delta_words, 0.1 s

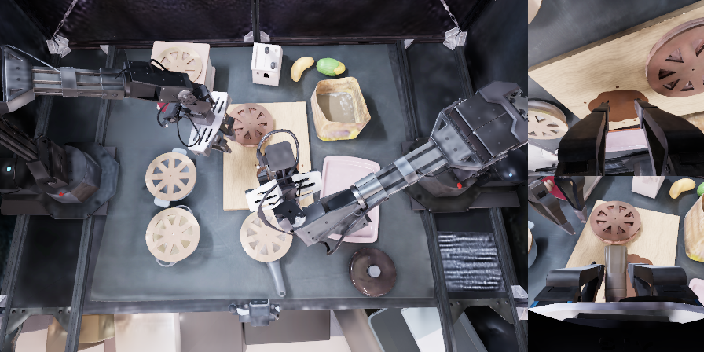R 15 720 251, -23 65 72, 95 0 30, 24. L -87 774 338, 29 95 -11, 30 2 95, 25. Camera 874, 0 95 32, 100 1 0

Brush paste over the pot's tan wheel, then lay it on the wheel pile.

R right 0 tipaway 0 close 24 L left 25 up 10 near 36 cw 7 tipright 1 close 1
